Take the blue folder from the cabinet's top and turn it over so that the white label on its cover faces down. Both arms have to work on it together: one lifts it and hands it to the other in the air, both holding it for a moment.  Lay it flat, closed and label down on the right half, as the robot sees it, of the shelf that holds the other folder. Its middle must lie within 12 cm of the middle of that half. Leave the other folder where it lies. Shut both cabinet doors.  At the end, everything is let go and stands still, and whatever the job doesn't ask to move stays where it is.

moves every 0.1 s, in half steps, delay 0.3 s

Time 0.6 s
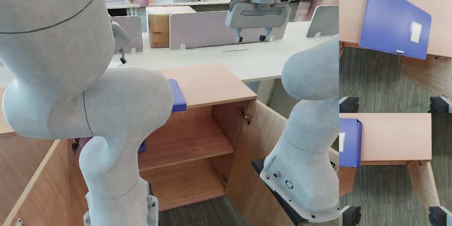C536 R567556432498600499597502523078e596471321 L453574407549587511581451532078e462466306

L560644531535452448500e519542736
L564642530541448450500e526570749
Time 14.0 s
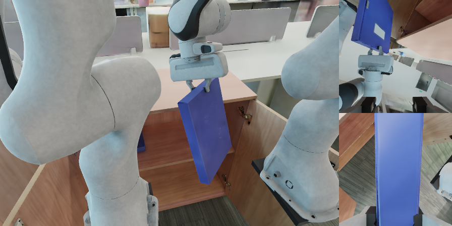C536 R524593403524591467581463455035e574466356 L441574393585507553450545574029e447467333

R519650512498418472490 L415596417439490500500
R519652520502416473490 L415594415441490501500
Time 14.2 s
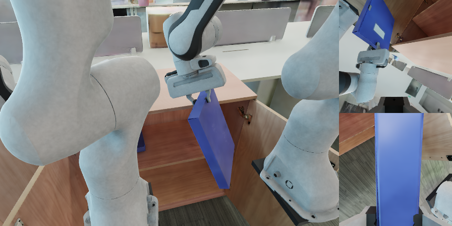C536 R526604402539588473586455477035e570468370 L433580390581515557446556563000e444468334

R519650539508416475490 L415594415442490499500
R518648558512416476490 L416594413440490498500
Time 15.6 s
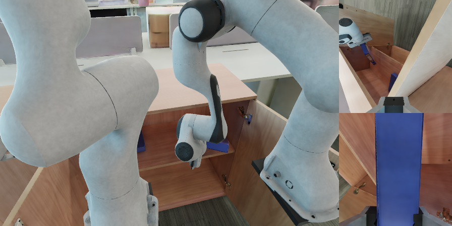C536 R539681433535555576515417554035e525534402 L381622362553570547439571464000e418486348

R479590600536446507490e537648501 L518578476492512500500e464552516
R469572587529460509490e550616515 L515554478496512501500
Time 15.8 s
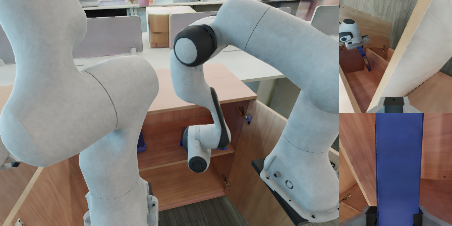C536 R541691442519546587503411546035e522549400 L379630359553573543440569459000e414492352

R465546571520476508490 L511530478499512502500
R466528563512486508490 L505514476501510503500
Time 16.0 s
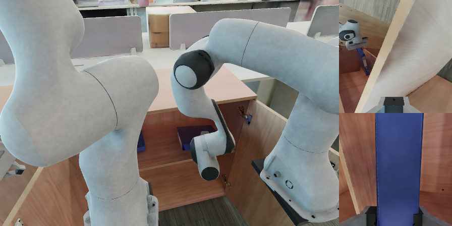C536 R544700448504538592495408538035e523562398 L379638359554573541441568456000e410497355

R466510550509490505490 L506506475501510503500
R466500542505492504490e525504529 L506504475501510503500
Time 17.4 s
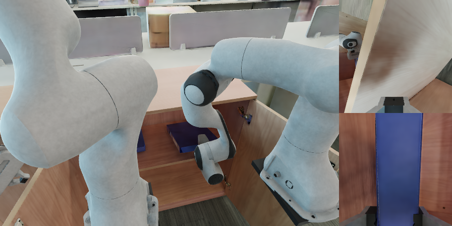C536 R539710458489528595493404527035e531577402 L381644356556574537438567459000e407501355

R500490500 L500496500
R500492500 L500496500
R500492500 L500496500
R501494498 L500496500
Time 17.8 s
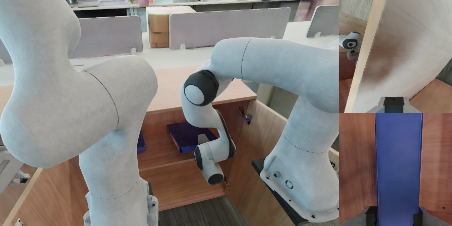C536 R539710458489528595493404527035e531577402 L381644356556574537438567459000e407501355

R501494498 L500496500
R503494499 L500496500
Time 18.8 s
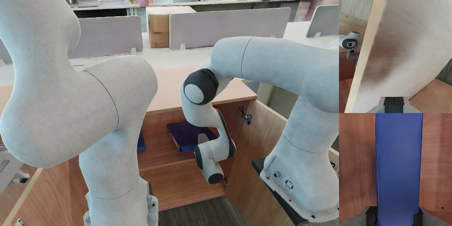C536 R539709458489527596493404527035e531576402 L381643356556574537438567459000e407501355

hold
hold
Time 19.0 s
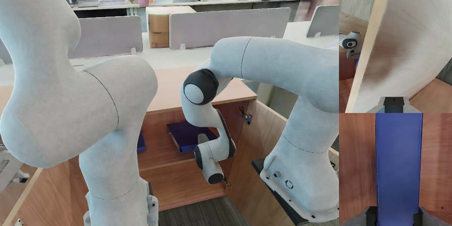C536 R539709458489527596493404527035e531576402 L381643356556574537438567459000e408500355

hold
R501512498494500500540
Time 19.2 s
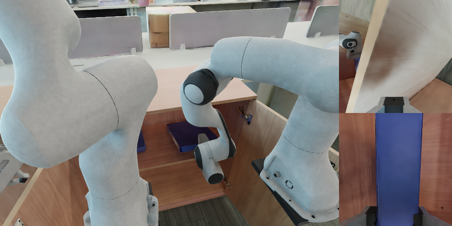C536 R539709458489527596493404526035e531576402 L381643356555574537438567459000e408500355

R501522498488500498540
R501542496473500494540
R499560497459500491518e534494540
R494572500449498488500e544496547
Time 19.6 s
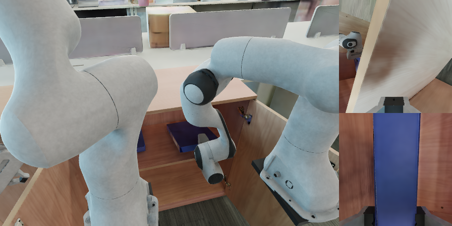C536 R540709458489527596493404527049e531576402 L381643356556574537438567459000e408500355

R494578505445498487500
R498574506450498487500
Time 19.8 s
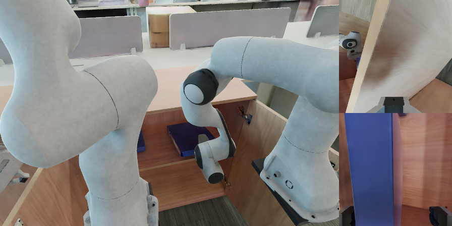C536 R540711457490533594492406532079e531575402 L381643356556574537438567459000e408500355

R497570503454496488500
R497558495459496489500
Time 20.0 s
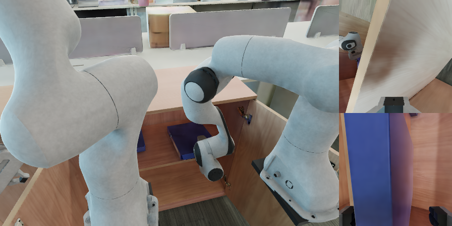C536 R540716456491545589490411544078e532575404 L381643356556574537438567459000e408500355

R498552487465494491500
R500542473476494495500
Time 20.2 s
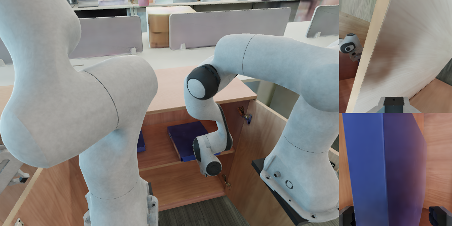C536 R541720456494556583488417555078e535574407 L381643356556574537438567459000e408500355

R504536461486494498500
R507530452492492498500
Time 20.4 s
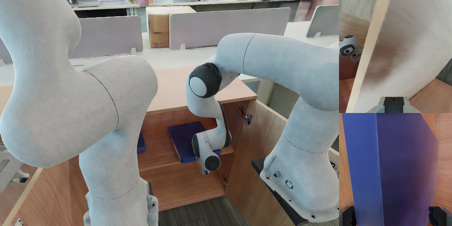C536 R541723456496564577486424563078e537574409 L381643356556574537438567459000e408500355

R511524445492492498500
R512506449506492500500
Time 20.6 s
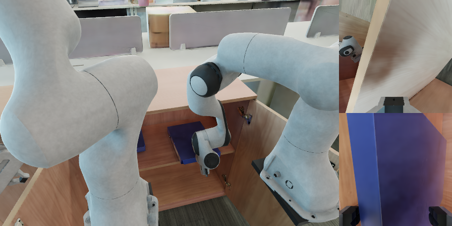C536 R541724454497568574486427567078e538574410 L381643356556574537438567459000e408500355

R508490454520492504500
R504472466531492508500
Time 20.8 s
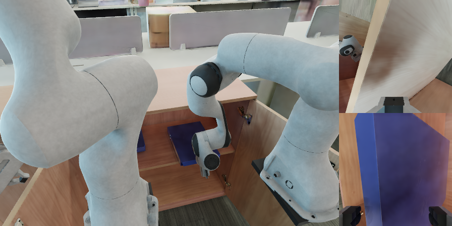C536 R541725452497569572486428568078e538575410 L381643356556574537438567459000e408500355

R500460473536494511500
R495466496531498509500
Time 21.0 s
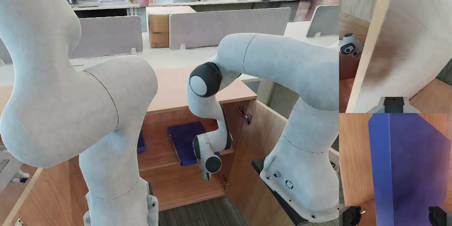C536 R542725449497567574485426566078e537575409 L381643356556574537438567459000e408500355

R490478518521498507500
R483492549511500505500
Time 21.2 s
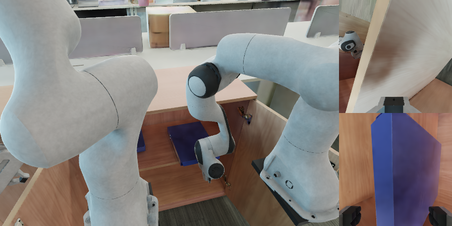C536 R543722447494560580485420558078e535575408 L381643356556574537438567459000e408500355

R480500578507500504500
R477506595
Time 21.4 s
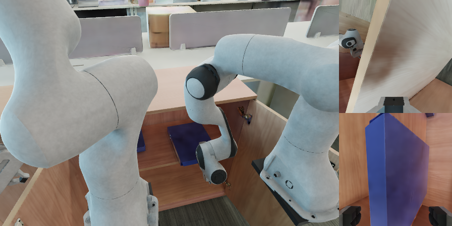C536 R543719447492552585487415551078e533575406 L381643356556574537438567459000e408500355

R476512599
R479518588
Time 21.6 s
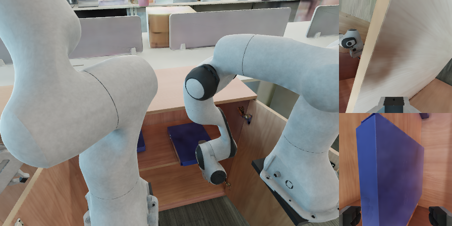C536 R542718449491549587487413547078e533574405 L381643356556574537438567459000e408500355

R481522574
R489524549495498496500
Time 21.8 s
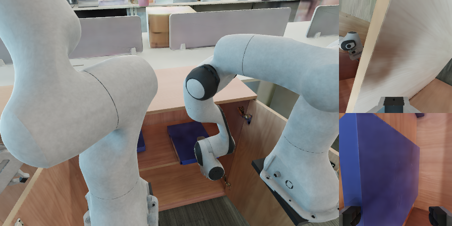C536 R540716456490546588488412545078e534574406 L381643356556574537438567459000e408500355

R492528531495498496500
R497530516495496496500
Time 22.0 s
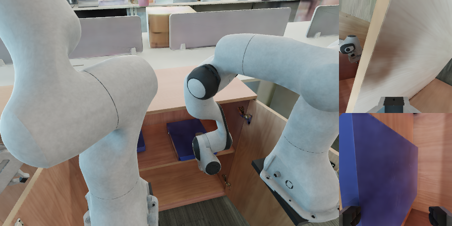C536 R538716463491546588490411545078e535574407 L381643356556574537438567459000e408500355

R500530506495496496500
R512516487488496490500
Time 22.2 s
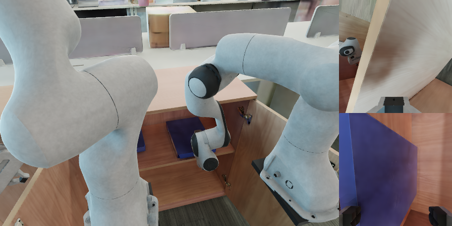C536 R537715467492546588490411545078e536574408 L381643356556574537438567459000e408500355

R524502470483498482500
R546470439470500470500
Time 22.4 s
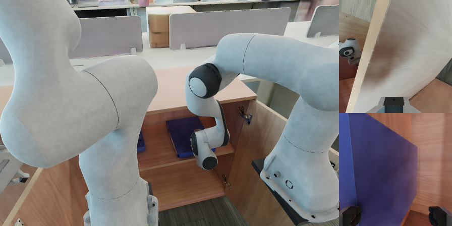C536 R537715468492546588491411545078e536574409 L381643356556574537438567459000e408500355

R564436415461502458500
R575406400455506455500
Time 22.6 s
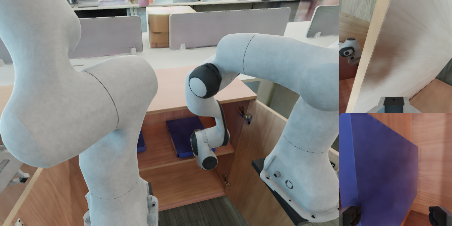C536 R537716467493547588489412547078e536574409 L381643356556574537438567459000e408500355

R577384394454506452500
R577372394455506457500e489334515
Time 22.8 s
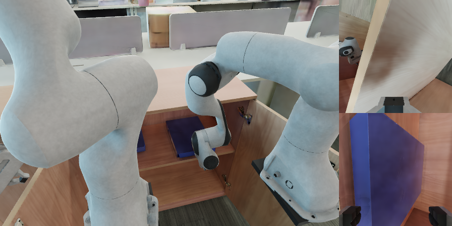C536 R541715463496553585484416552078e536571409 L381643356556574537438567459000e408500355

R578368396456506461500e502338513
R580366403455506469500
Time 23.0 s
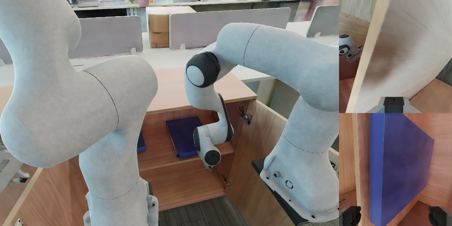C536 R546710457504562579476424561078e533563410 L381643356556574537438567459000e408500355

R584364413456508474500
R583364421457508478500
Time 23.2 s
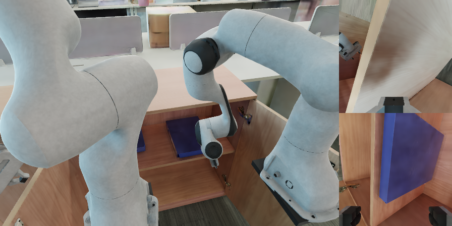C536 R552701449513569571470434569078e532552411 L381643356556574537438567459000e408500355

R581362427458508481500
R561388444467506486500
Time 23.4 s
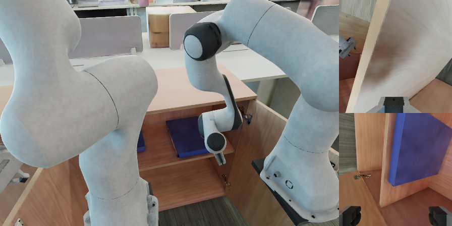C536 R558692442520575564467444576078e532541411 L381643356556574537438567459000e408500355

R545414457474504490500
R520452475485500493500e532446504
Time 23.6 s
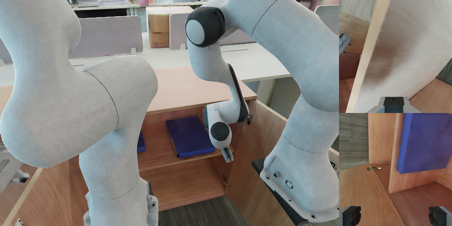C536 R565683437526579555467454582078e533531411 L381643356556574537438567459000e408500355

R509480486489498496500
R502498494492496498500
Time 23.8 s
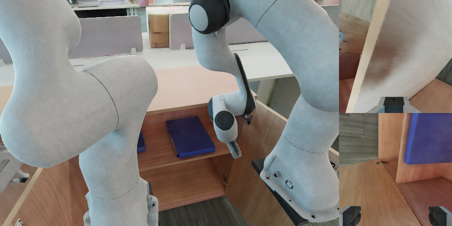C536 R570674432531582548468462587078e535522410 L381643356556574537438567459000e408500355

R499506497492496500500
R498506499494496500500
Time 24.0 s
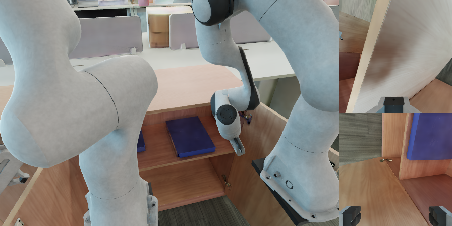C536 R572669430532583545468465588078e537518409 L381643356556574537438567459000e408500355

R496506501494496500500
R497506503494498500500
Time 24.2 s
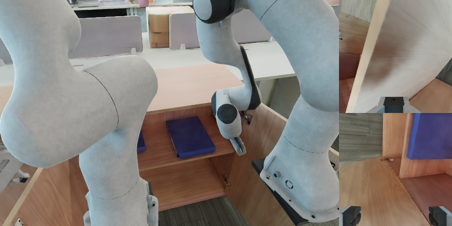C536 R572669430533583545468465588078e537517409 L381643356556574537438567459000e408500355

R496504505
R496502507
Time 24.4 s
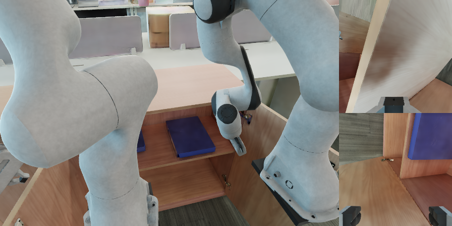C536 R572669430533583544467466588078e538517410 L381643356556574537438567459000e408500355

R494502506
R495502503
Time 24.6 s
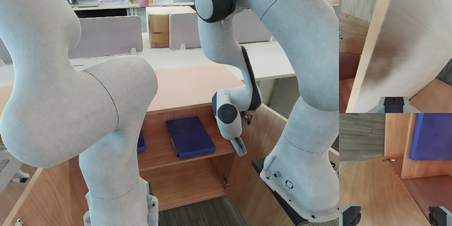C536 R572669429533584543467467588078e539517410 L381643356556574537438567459000e408500355

R496502501
hold
